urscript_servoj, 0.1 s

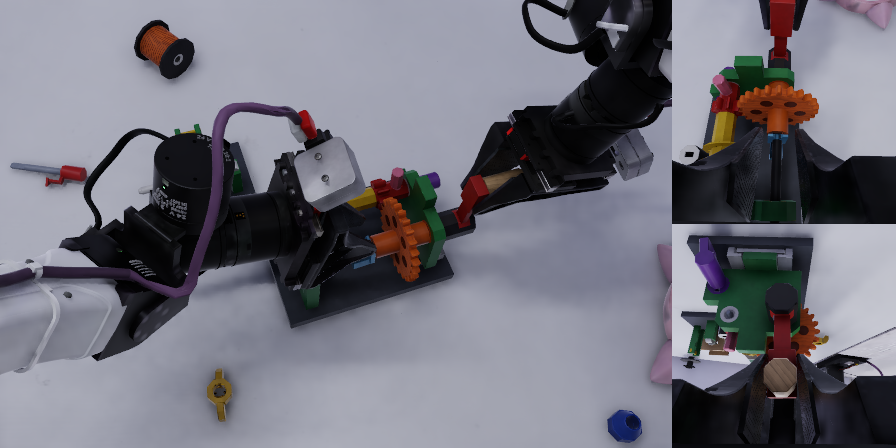R joints 7 110 93 -74 -20 79, 338 -166 143, -5 34 -94, -95 -31 -6, 22. L joints -39 97 45 34 32 8, 298 -44 136, 30 -92 -26, -95 -31 2, 26. Camera 3 12 706, 47 -5 -88, -1 -100 5
servoj([0.1300, 1.9211, 1.6228, -1.2846, -0.3535, 1.3782]) # right
rq_move(193) # right
servoj([-0.6860, 1.6947, 0.7921, 0.5960, 0.5551, 0.1422]) # left
rq_move(180) # left

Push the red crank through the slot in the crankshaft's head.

servoj([0.1301, 1.9351, 1.5949, -1.2489, -0.3522, 1.3780]) # right
rq_move(255) # right
rq_move(181) # left
